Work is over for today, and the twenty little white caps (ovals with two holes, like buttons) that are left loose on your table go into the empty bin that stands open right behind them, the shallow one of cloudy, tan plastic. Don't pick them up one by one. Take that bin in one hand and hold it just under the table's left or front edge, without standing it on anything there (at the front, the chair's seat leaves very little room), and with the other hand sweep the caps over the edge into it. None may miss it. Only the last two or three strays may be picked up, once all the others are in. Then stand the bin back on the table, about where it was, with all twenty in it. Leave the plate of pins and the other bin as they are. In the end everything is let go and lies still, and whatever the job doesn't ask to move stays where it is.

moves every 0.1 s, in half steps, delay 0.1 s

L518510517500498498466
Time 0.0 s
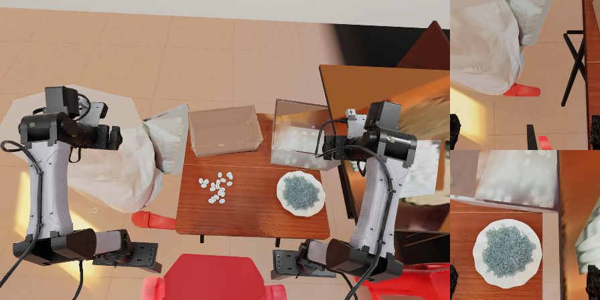C559 R589659348502588548600499498094 L411660353503587549600497499094

L538518533500496498466
L556528549501492496482
L558534561501488496500
L553532566503484497500
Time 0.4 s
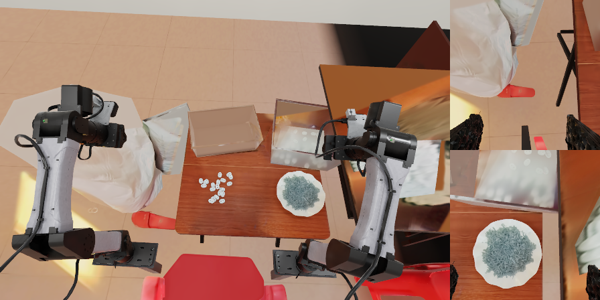C559 R589659348502588548600499498094 L418663357505588548600495497061

L534520552506484499500
L534518552506484499500
L539520555505482497500
L553526564505484497500
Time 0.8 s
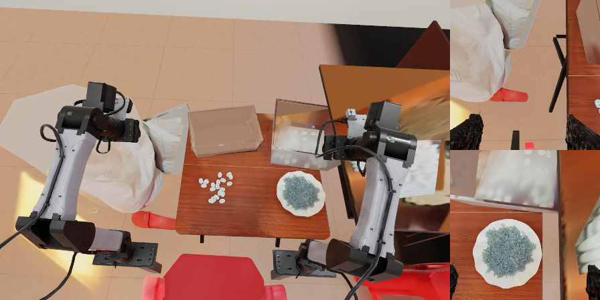C559 R589659348502588548600499498094 L426668364505588548600494502061

L540520553505486497500
L539518555508486498500
L541516557508484498500
L555522564505486497500
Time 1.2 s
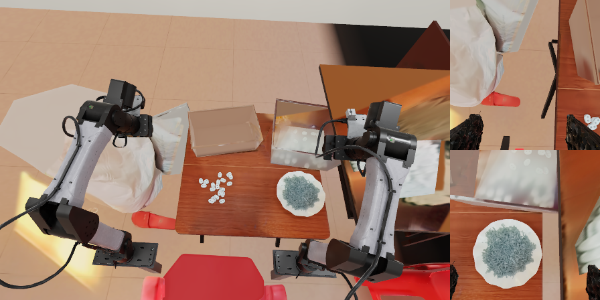C559 R589659348502588548600499498094 L434672371504588548600492506061

L544516554506488499500
L543506558510486498500
L546498562514486497500
L556502572513486495500
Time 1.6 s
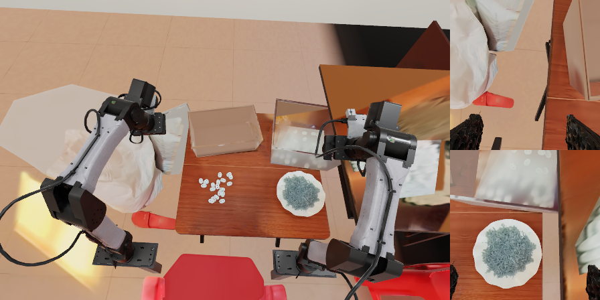C559 R589659348502588548600499498094 L442679378503589546599492510061

L543502558511488496500
L543506558509486496500
L548506561509486496500
L560510571511486496500
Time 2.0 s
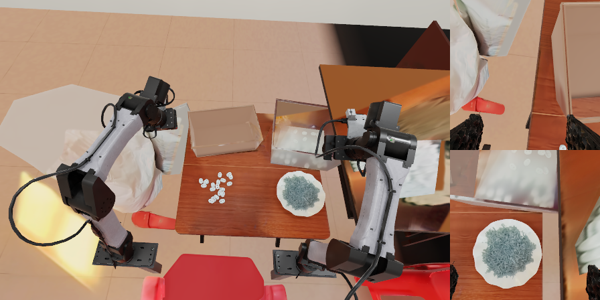C559 R589659348502588548600499498094 L450682385503588547598489514061

L549510555510488498500
L541522546508488498500
L536526545508488498500
L539530549510488498500
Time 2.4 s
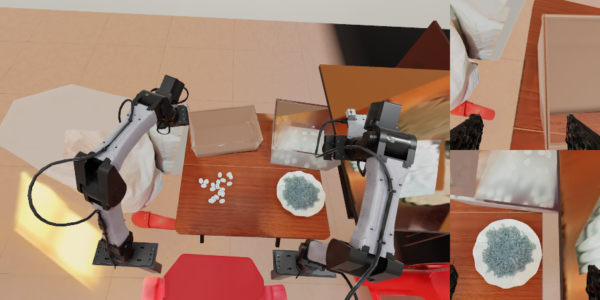C559 R589659348502588548600499498094 L458688392503588548598488517061

L536526543510490498500
L526524533510492498500
L516518527510494500500
L511522522508496500500
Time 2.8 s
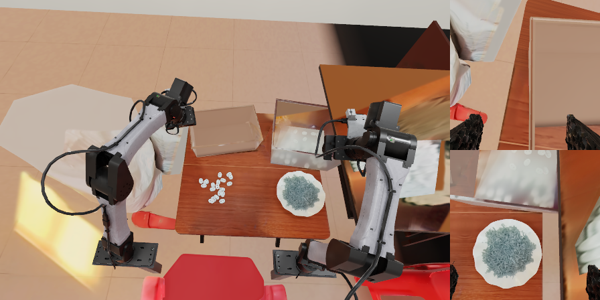C559 R589659348502588548600499498094 L463693396503587549597486520061

L509532514505496503500
L508534510
L508532510
L508530510
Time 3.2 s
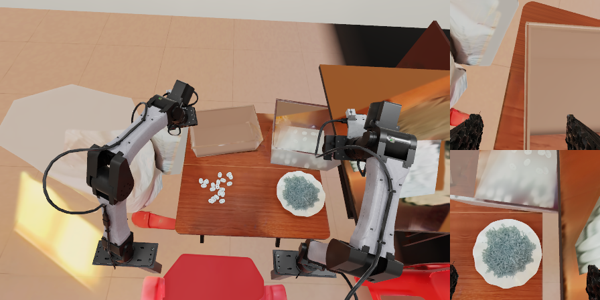C559 R589659348502588548600499498094 L464696398503586551597485520061

L506530511
L506532509
L506528507
L503522505
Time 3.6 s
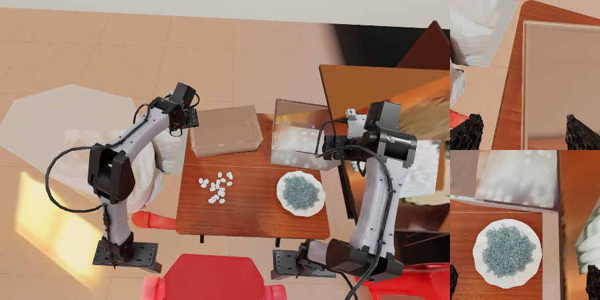C559 R589659348502588548600499498094 L465699398503586551597484520061

L501516506
L501514504
L501514504
L500514502
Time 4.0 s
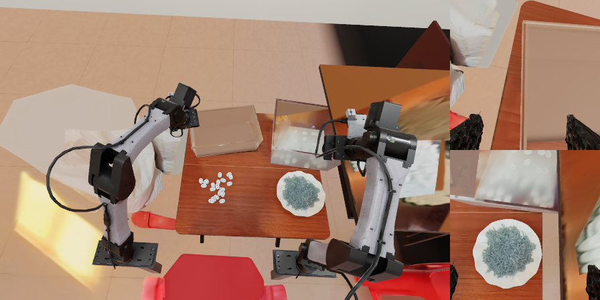C559 R589659348502588548600499498094 L465699399503586552597485520061

L500510502
L498504500
hold
hold
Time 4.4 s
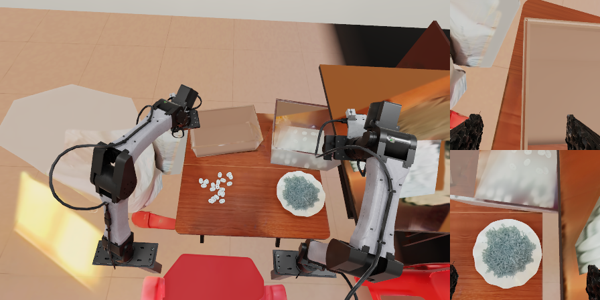C559 R589659348502588548600499498094 L465701399501586551597486521061

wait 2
L502520500
L506540501
L508554500
L511552504
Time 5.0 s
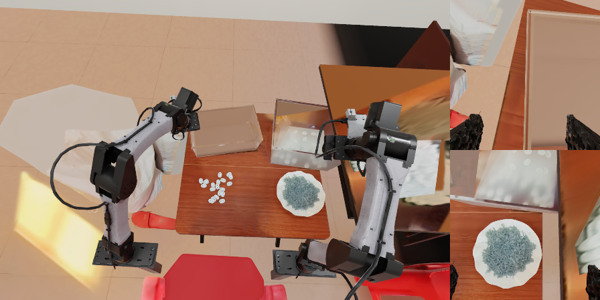C559 R589659348502588548600499498094 L465705398500586551597487521061

L510544508
L508528510
L508520510
L508516510
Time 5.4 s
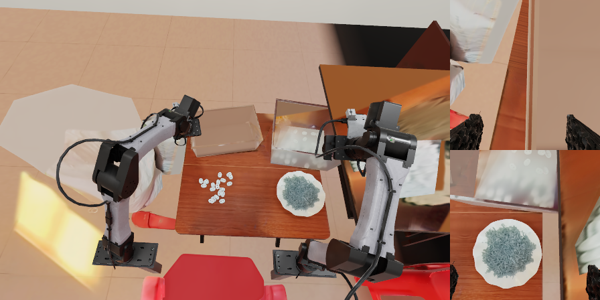C559 R589659348502588548600499498094 L466713398500586551597487521061

L506518507
L505522505
L505522503
L505522503
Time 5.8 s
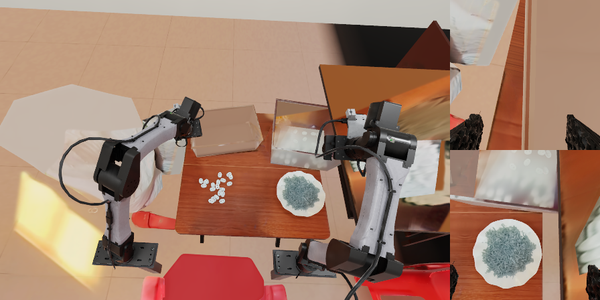C559 R589659348502588548600499498094 L466715399501586551597486521061

L504520501
L504514501
L502508502
L503504503
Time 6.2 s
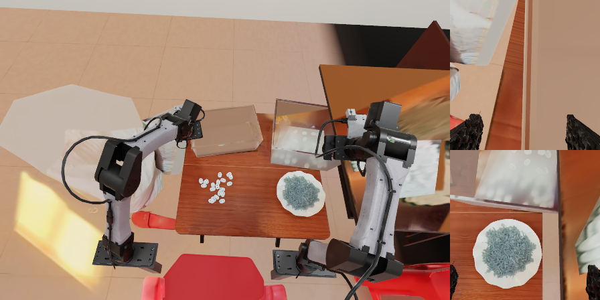C559 R589659348502588548600499498094 L467717399501586551597486521061

L502504502
L500504502
L500504500
L500504500
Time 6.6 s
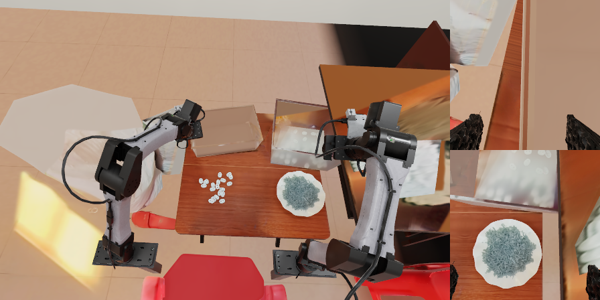C559 R589659348502588548600499498094 L467718399501586552597486521061

hold
hold
hold
L500500500500500500460
L500500500500500500460
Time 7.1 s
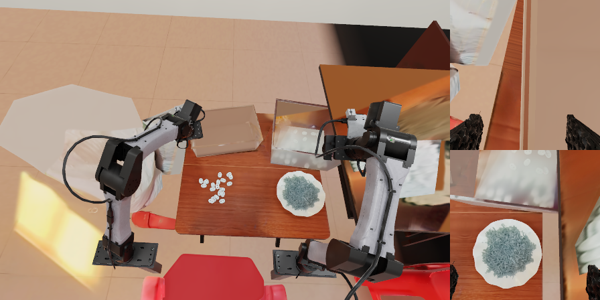C559 R589659348502588548600499498094 L467718399501586551597486521052

L500500500500500500460
L500500500500500500478
L500500500500500500492
hold
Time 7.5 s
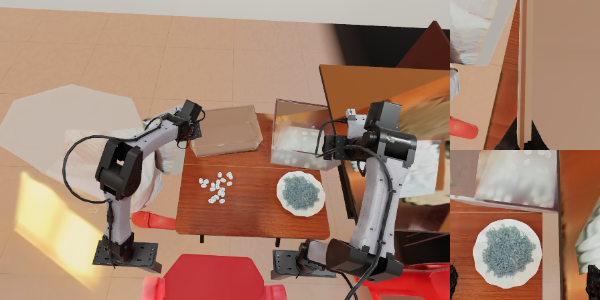C559 R589659348502588548600499498094 L467718399501586552597486521003

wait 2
L500472500
L500444500
L493416495
L488390492
L486374493
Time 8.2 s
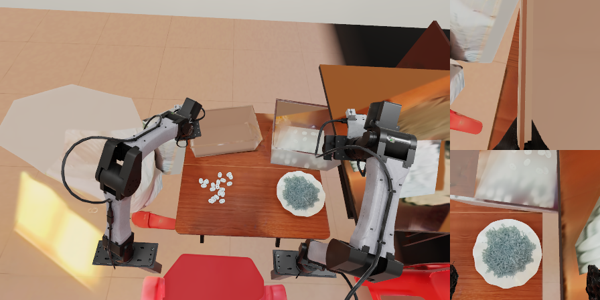C559 R589659348502588548600499498094 L466716398499587549597489522003

L489384498509500494499
L471384488512502491499
L454382475514506489499
L437376464516508488499
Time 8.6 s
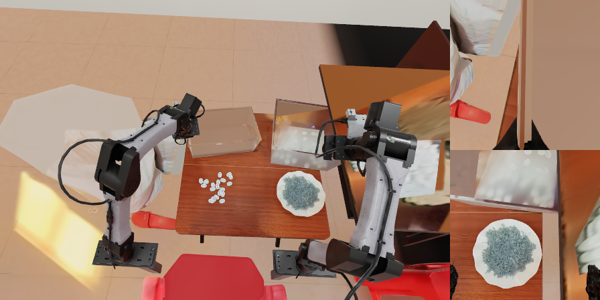C559 R589659348502588548600499498094 L464711395496589545597493522003

L452390476515506486499
L453414471514508487499
L456436465512512487499
L447450452509514486499
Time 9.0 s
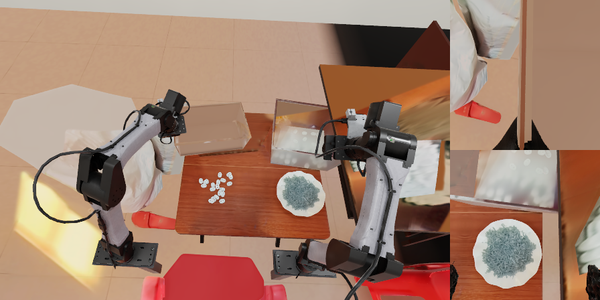C559 R589659348502588548600499498094 L451703389494589545597495523003

L465440471515514484499
L465428481521512481499
L465426481522514481499
L457432470521516481499
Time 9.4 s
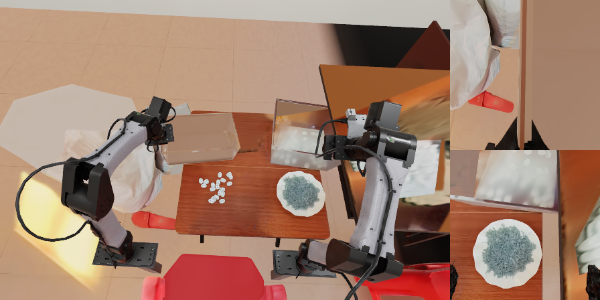C559 R589659348502588548600499498094 L442704382494590543598496522003

L467436481521514483499
L470438482521516483499
L469442478521518483499
L458444468521518483499
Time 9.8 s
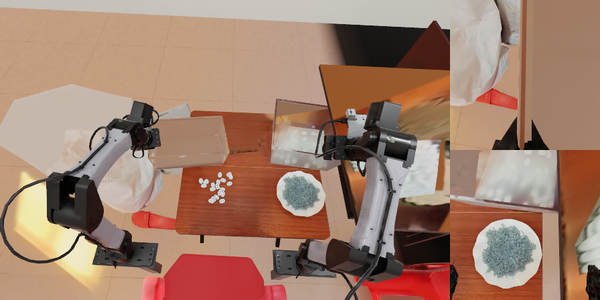C559 R589659348502588548600499498094 L431703376496590543598495520003

L469442480521516485499
L471442482521516485499
L471446478519518486499
L459454464517520484499
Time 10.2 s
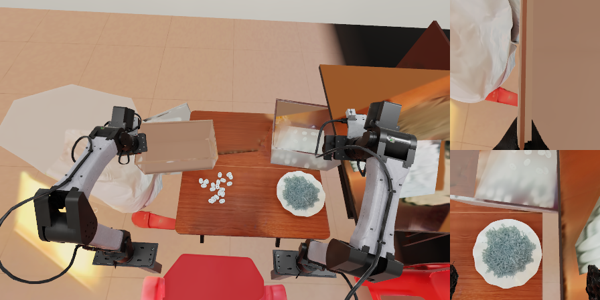C559 R589659348502588548600499498094 L421701370498590544598493519003

L471452471517518486499
R488510501504498501460 L475454469517520486499
R476518501506496501460 L474458463515522486499
R465524501511496502460 L465462452515522486499
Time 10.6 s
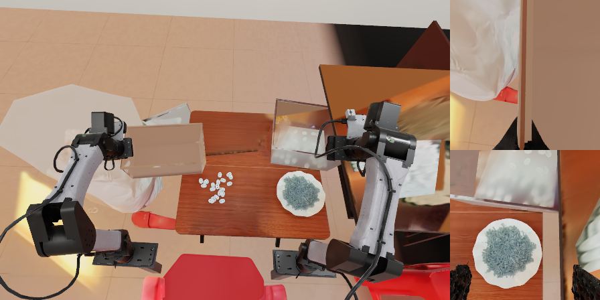C559 R588662348501589546600499499055 L410700364500589546598492516003

R472508504514498499460 L478460464514520487499
R465508508520498500460 L480460463514522489498
R454518512525498501475 L482462463515524486498
R441532511525496501493 L469462453515524486498
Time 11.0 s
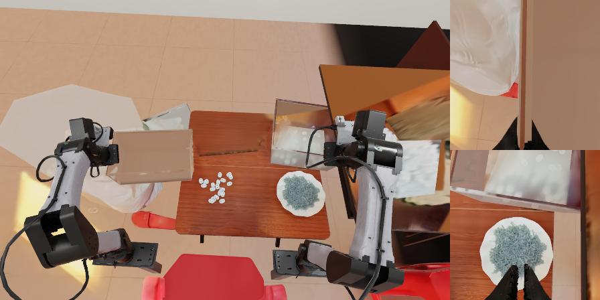C559 R582666347498587549600501502004 L401700359500589545598492515003

R458516515525500501500 L481462461516520488498
R461512521529502500500 L488466462516524488498
R456516524531502500500 L488468462515526486498
R443528519531498501500 L476468454515524484498
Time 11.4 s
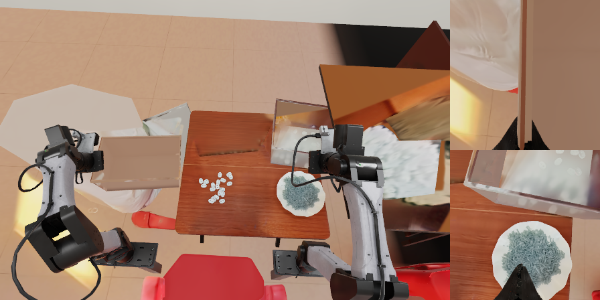C559 R573673347495584555600501507000 L390700352502589545599491514003

R461512521527502502500 L487468466514520487498
R462508525529504504500 L497484476515524486498
R453512529531502503500 L498502482515524486498
R439528521531498503500 L491516479517522484498
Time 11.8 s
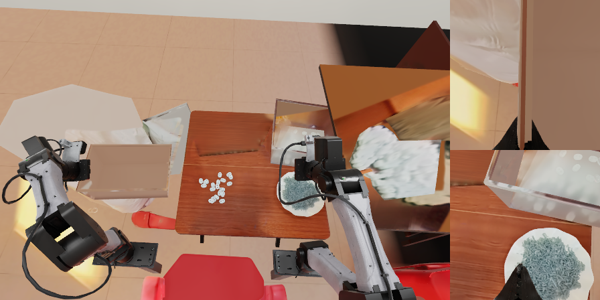C559 R564680347492579561599501511000 L381701345503589545599491510003

R437528522534500505500 L499540484515518486498
R438522526538502506500 L516554499518518488498
R438518528539504508500 L523556513520516489498
R437514530541504510500 L521554520520512489498
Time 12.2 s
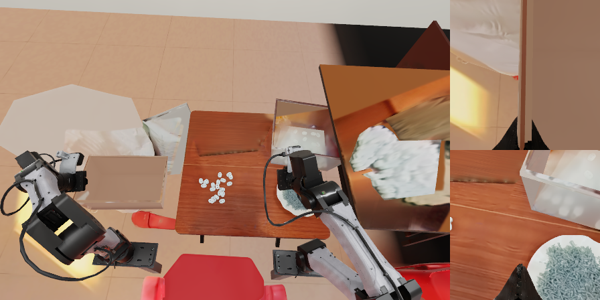C559 R552690346488574566598499519000 L378712339507590542599489508003

R437512530541504510500 L516552527523510491498
R437512530541504512500 L514554528523508493498
R435512530539504512500 L514556528523508493498
R433516531537504512500 L512556528523506493498
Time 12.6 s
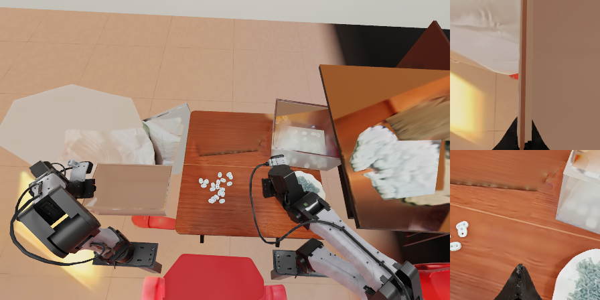C559 R541699346484566574597498524000 L379726339509590542599488505003

R431516529537504512500 L511554530523506493498
R431516529538502514500 L508552529523506493498
R430514527538502516500 L508552529523506493498
R430512527539502518500 L508552529523506493498
